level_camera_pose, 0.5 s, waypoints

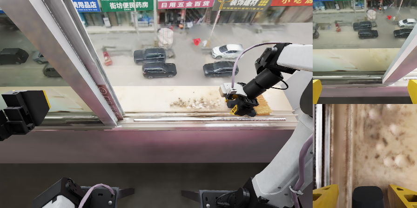R 296 532 283, -38 92 -13, -4 13 99, 52. L -268 232 146, 0 56 83, 100 0 0, 94. Camera 548, -1 88 48, 100 1 0
R574633321462592487496513599052 L433558286500556583600500500094

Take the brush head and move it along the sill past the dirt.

R574632321462592489497511599052
